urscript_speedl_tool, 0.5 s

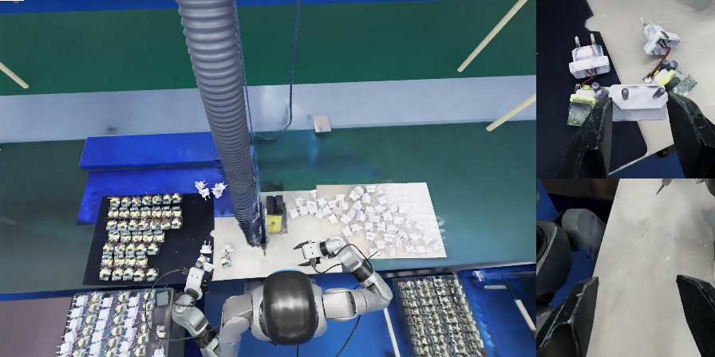R 117 966 90, -78 60 -18, -22 1 97, 54. L -229 986 45, 26 62 74, 95 -4 -31, 35. Camera 1064, 0 92 40, 100 0 0

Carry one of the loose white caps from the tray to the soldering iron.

speedl(in_tool([0.000, 0.000, 0.000, 0.00, 0.00, 0.00]), a=5) # right
rq_move(90) # right
speedl(in_tool([0.035, 0.109, 0.061, -0.55, 0.03, 0.44]), a=5) # left
rq_move(255) # left
